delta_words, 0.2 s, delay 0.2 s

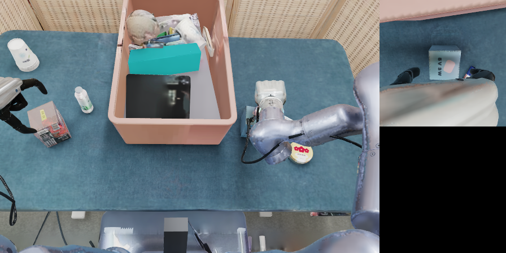R 254 715 450, 0 100 0, 11 0 99, 89, tips -2 80 135, -9 153 141, -21 77 98, -34 85 78, -49 82 69. L -322 586 343, 44 89 10, 8 -16 98, 89, tips -11 74 138, -1 150 141, 12 80 93, 28 85 80, 45 83 72. Camera 845, 5 88 47, 100 -6 0

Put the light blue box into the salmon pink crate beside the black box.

R right 4 down 12 near 1 cw 1 open 7t500500500i500500500 L open 7t500500500i500500500
